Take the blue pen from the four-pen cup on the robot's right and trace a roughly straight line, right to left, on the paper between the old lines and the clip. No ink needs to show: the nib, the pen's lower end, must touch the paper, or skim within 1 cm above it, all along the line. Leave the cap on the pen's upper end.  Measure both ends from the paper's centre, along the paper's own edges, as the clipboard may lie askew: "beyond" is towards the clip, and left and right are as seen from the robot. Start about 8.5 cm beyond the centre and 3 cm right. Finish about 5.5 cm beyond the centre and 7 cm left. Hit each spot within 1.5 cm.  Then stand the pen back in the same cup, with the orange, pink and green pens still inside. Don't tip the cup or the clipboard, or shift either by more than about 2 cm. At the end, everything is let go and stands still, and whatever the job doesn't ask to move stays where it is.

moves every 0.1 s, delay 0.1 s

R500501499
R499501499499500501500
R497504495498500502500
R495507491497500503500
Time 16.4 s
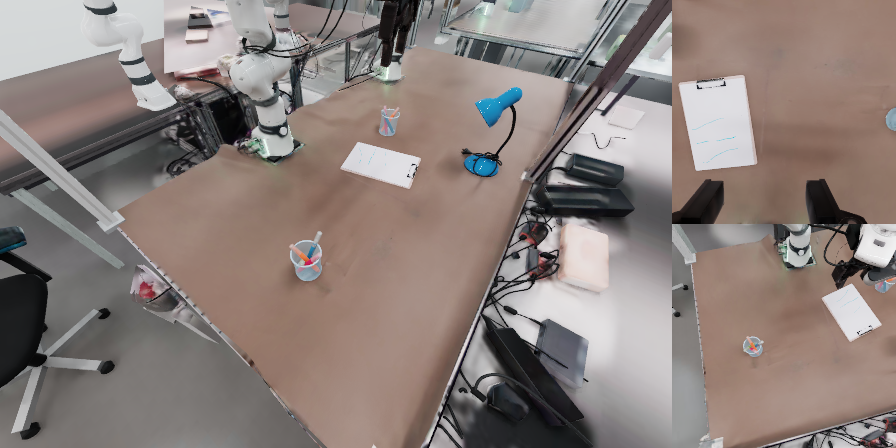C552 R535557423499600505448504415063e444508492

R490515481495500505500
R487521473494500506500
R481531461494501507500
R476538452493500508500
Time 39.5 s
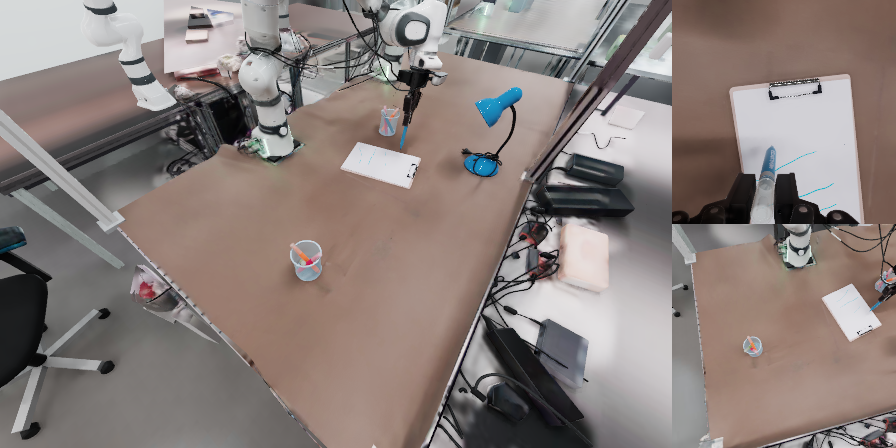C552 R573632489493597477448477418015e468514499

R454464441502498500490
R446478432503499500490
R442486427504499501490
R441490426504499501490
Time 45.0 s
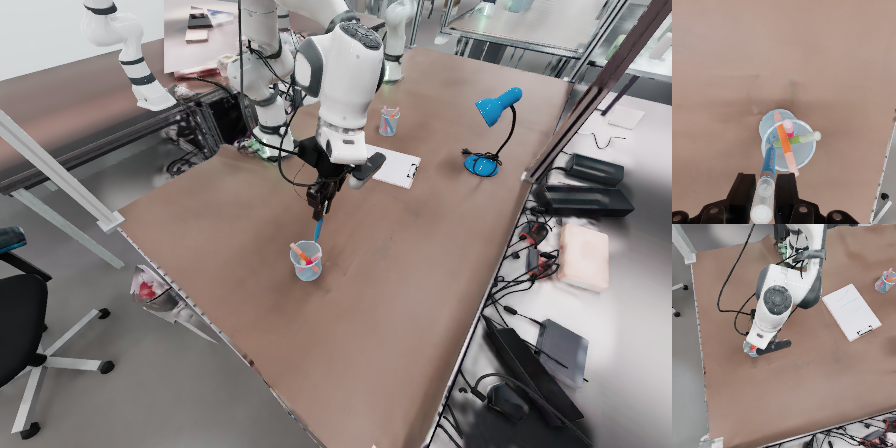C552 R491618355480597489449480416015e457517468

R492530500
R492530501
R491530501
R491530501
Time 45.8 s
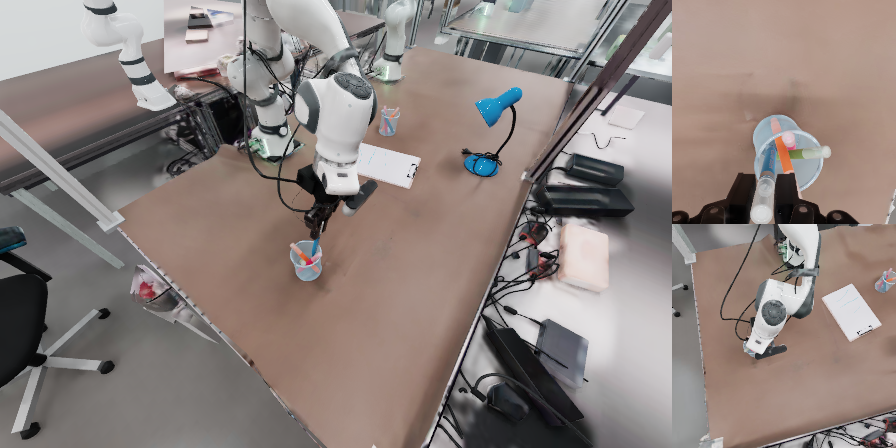C552 R488635352479597488450479416015e461521463

R494517504
R495514504
R496512504
R496510504
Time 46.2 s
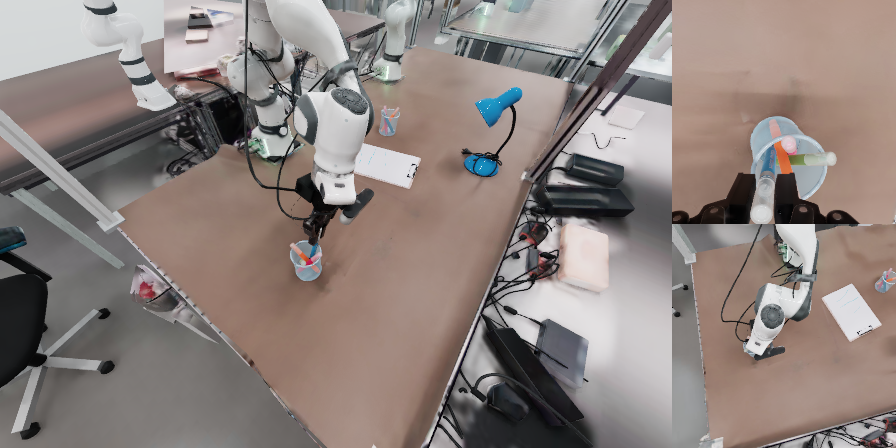C552 R487640351479597488450479416015e463523461

R495511505
R495512505
R495512505
R495512504
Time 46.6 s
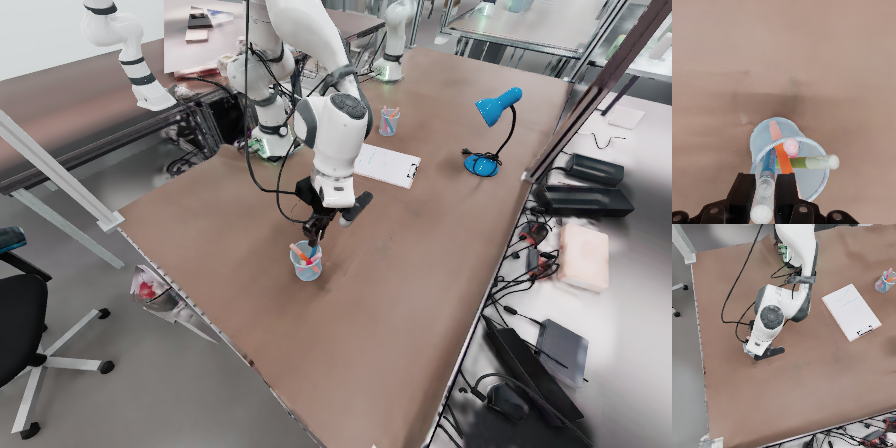C552 R487642351479597488450479416015e463524461

R496511504
R496509504
R497507505
R497506505
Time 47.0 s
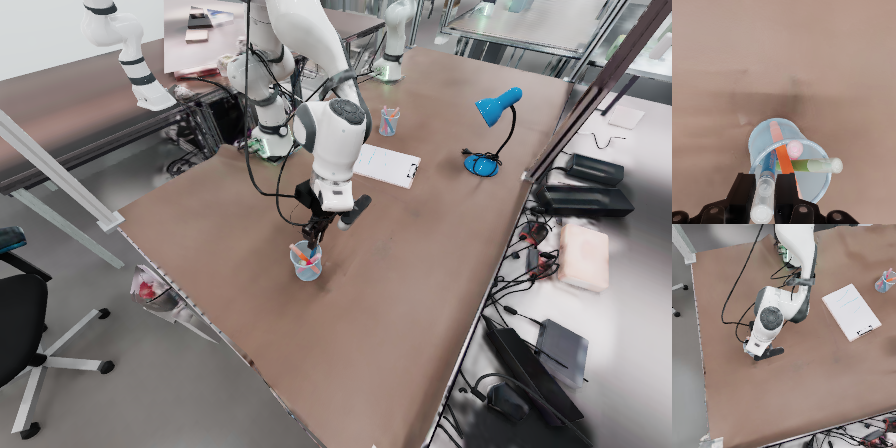C552 R486645351479597488450479416015e464524460

R497504505
R497504505
R497504505
R497504505
R497504505
R498503505
R500501505
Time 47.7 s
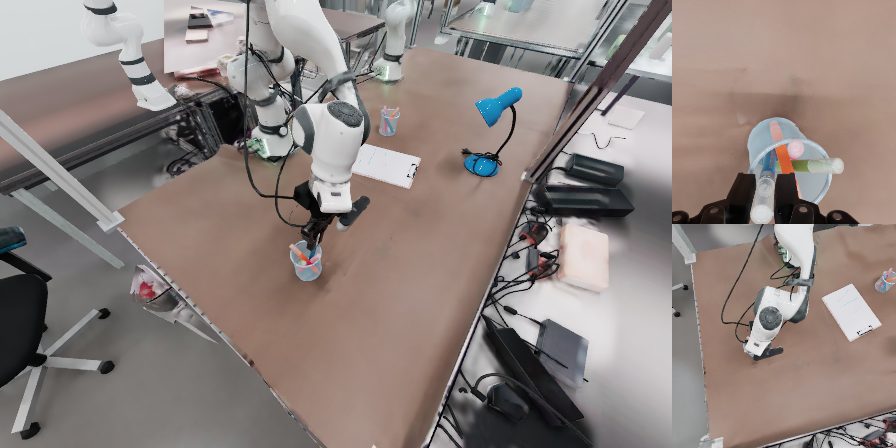C552 R485646351479597488449479416015e463525459

R501499505
R502497504
R502497504
R502497504
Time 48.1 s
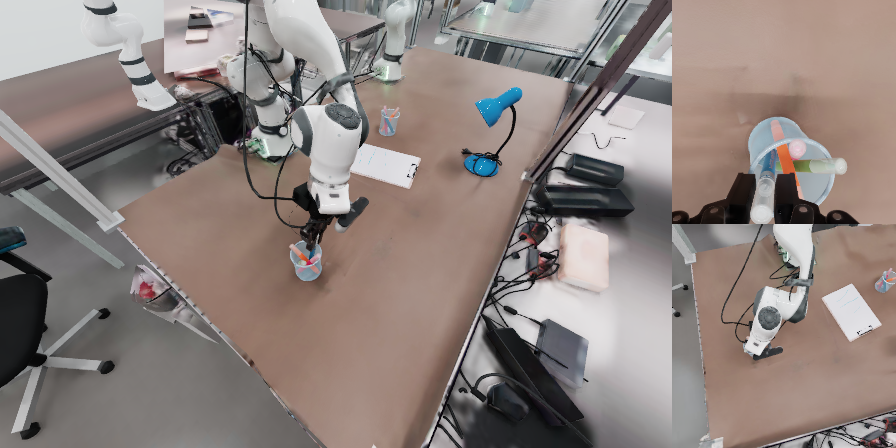C552 R485647351480597489449480416015e463525459

R501497504
R501497504
R501497504
R500497504
R500497503
R499497503
R499497502
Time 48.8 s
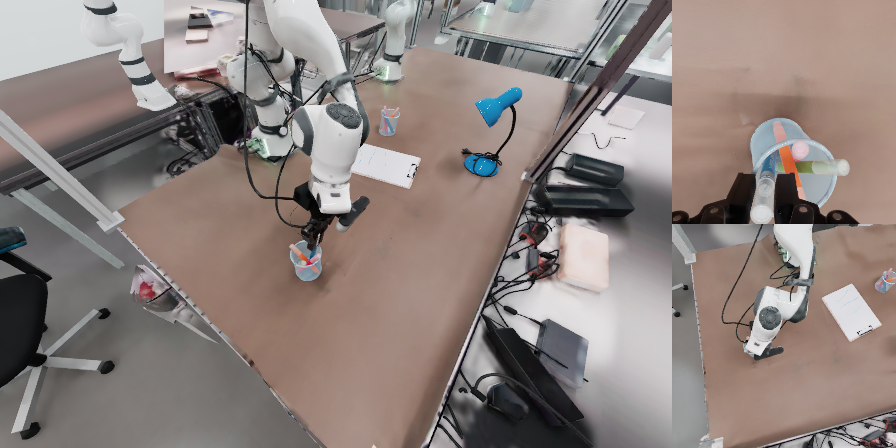C552 R485647351480597489449480416015e463525459

R499497502500500500523
R499497502500500500523
R499497502500500500523
R499497502500500500518
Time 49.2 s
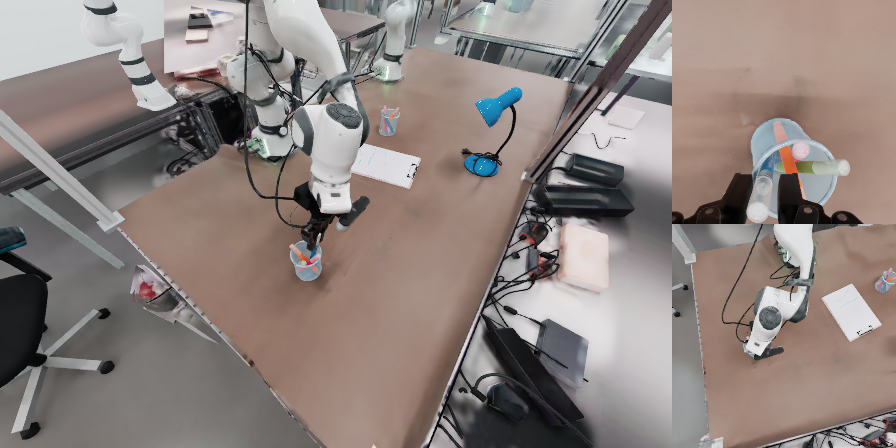C552 R486647351480597489450480416020e463524459

R498497502500500500509
R498497502
R498498502
R499498501
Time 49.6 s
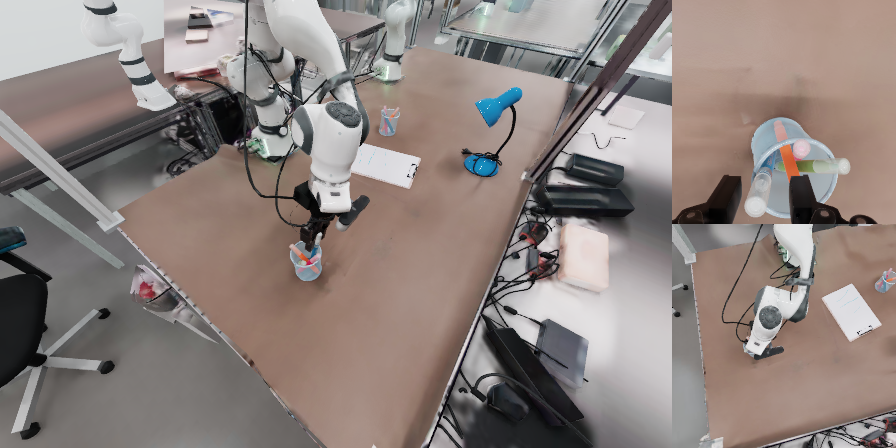C552 R486646352480597489449480416038e463524460

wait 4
R499498500
R499497500
R500491501
R502485502
R504472504
